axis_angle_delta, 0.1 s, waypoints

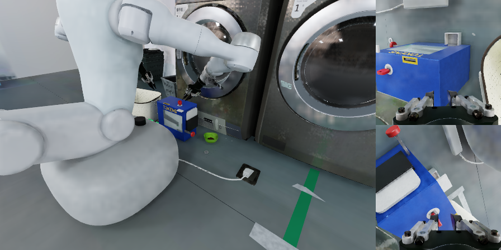R 426 -27 307, -13 65 -75, -81 37 46, 21. L 426 261 322, 21 -52 -83, 0 85 -53, 22. Camera -395 -740 728, 67 56 -49, 64 -77 0

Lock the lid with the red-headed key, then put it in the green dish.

right position: 0.7 2.9 0.3; rotation: -0.55 -0.50 0.67 19.9; gripper: 2.0
left position: -0.1 -0.1 0.0; gripper: 2.2
